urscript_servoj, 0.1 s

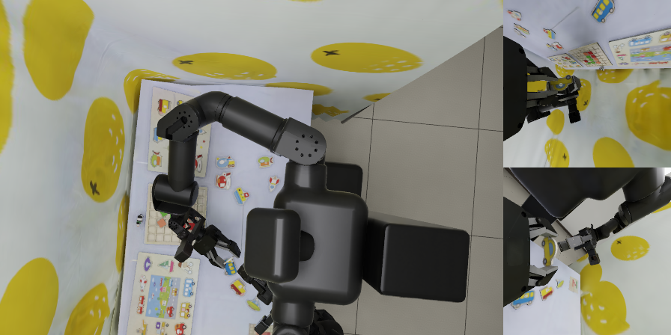R joints -84 -21 118 -102 -80 4 54, 170 111 225, -79 58 -23, 60 62 -50, 63. L joints 94 25 5 -149 99 11 -28, 123 137 239, 84 -52 -15, 24 12 96, 22. Camera 129 -119 1473, 0 -5 -100, -100 -10 0
servoj([-1.4732, -0.3751, 2.0551, -1.7787, -1.3912, 0.0673, 0.9450]) # right
rq_move(105) # right
servoj([1.6426, 0.4440, 0.0951, -2.6082, 1.7281, 0.1863, -0.4861]) # left
rq_move(202) # left

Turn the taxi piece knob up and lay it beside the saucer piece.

servoj([-1.4732, -0.3751, 2.0548, -1.7787, -1.3926, 0.0673, 0.9448]) # right
rq_move(142) # right
servoj([1.6101, 0.4462, 0.0889, -2.6011, 1.7426, 0.1872, -0.4643]) # left
